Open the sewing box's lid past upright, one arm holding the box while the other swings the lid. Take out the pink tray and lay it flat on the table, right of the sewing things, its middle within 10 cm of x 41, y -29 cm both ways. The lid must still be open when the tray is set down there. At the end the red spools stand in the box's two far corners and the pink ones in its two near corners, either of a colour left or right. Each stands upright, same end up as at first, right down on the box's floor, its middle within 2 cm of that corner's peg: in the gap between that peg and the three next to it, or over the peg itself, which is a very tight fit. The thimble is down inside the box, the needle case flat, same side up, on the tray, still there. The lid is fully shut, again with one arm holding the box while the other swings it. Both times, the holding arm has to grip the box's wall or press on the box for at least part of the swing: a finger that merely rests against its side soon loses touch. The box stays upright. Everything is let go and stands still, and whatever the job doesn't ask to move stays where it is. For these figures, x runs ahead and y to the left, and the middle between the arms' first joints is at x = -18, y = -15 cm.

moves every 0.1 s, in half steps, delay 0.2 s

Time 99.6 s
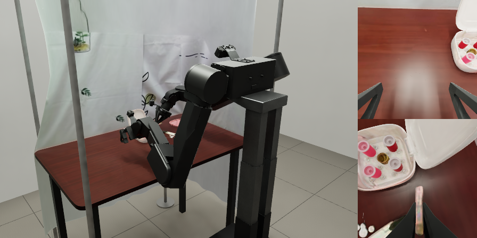C520 R465662675450585482464498593010e550618645 L438655606451564559576500564097e487649508

R488498542509528502492e503506497
R488494548510530503491e501506496
R490490549509534505492e502508494
R491492548509536505492e504510493
R497494547510536503492e504510493
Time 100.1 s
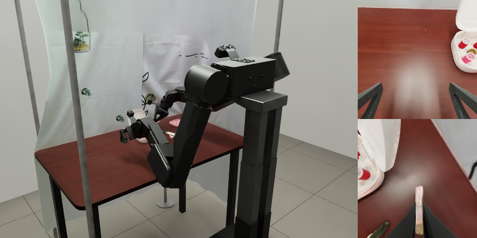C520 R463663686447585502490491599010e551619644 L438655606451564559576500564097e487649508

R500492547509538505492e504510493
R504490548508542506492e504510493
R509490545506542505492e502510491
R515490541506542505492e502510491
R519488537505544507492e502512491
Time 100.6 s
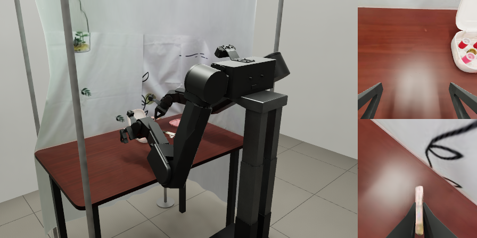C520 R463662699449582525524486596010e552621643 L438655606451564559576500564097e487649508

R525490532505544504492e502512491
R529492527503544505492e502510491
R530492523502542507492e502510491
R533494517499542507492e502510491
R535496511499542507492e502510491
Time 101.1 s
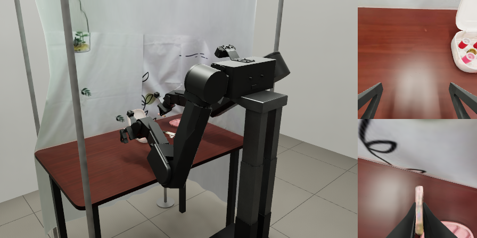C520 R472661711464580549566485574010e553624642 L438655606451564559576500564097e487649508

R536496504499542507492e502510491
R537500497496540507492e502510491
R535502493496538507492e502510491
R533502489496536507492e502508491
R530502483496532505492e501508490
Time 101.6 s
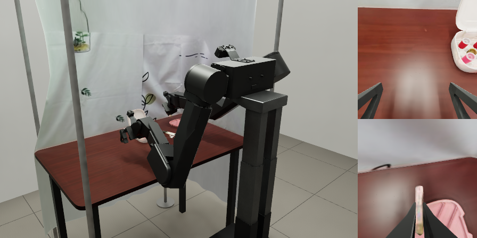C520 R484662714482580557590491542009e554626641 L438655606451564559576500564097e487649508

R530504481495530506492e501508490
R524504478496530507492e499508492
R519504477498526506492e499506492
R515504476495522506492e498504493
R512502476495520506492e498506493
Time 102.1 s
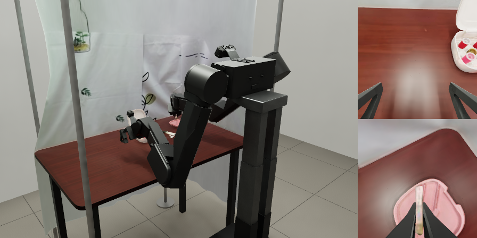C520 R495665711497582557599496511009e555628639 L438655606451564559576500564097e487649508

R508500481498516506492e498504493
R503500481499512504492e498504493
R500500484497508503492e497502495
R495498488e497502495
R491496492e497502495
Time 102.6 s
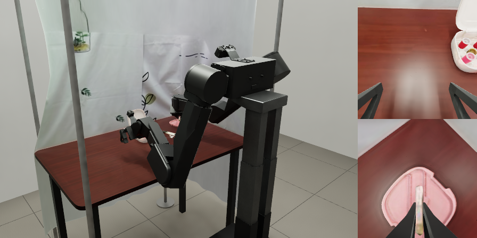C520 R500667707504584553600498495009e556628639 L438655606451564559576500564097e487649508

R490494494
R491496495
R491496495
R490496494
R491496495
R495498496
hold
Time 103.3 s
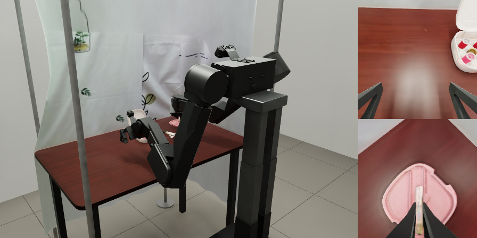C520 R499667706504585552600499494009e556629638 L438655606451564559576500564097e487649508

hold
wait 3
R499510502e498498499
R497528500e496496499
R495540493e494496500
R499530492e494496500
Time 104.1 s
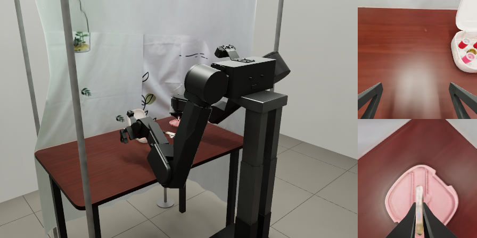C520 R498667707503584554600500495009e555629638 L438655606451564559576500564097e487649508

R500512494
R497504497
R497502497
R497504497
R497504497
R500504497
hold
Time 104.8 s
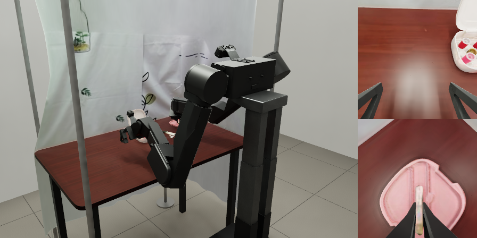C520 R499671706503585553600500494009e555629638 L438655606451564559576500564097e487649508

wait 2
R499498502502502501524
R499498502502502501524
R498482499500500500520
R498466499
R499450510506500500500
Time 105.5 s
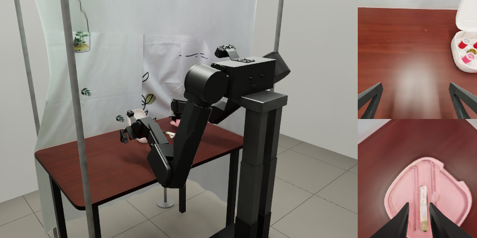C520 R498672705503586552600500494030e555628638 L438655606451564559576500564097e487649508

R497448513507500501500e511486525
R503462518509500502500e512488523
R506476521510500501500
R505488512
R502494504
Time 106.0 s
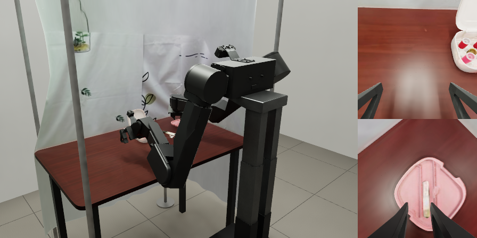C520 R497666703503586551600499494031e555627640 L438655606451564559576500564097e487649508

R503494505
R500494506
R502494504
R502496504
R502498504
R503500503
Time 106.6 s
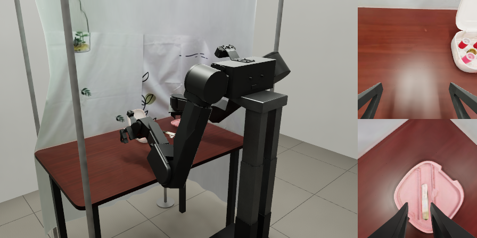C520 R497665704503585553600500494031e556627640 L438655606451564559576500564097e487649508

hold
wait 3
R500500503e502500501
R498498506501496498500e502500501
R494494513504490498500e500498503
R490490521507486498500e500498503
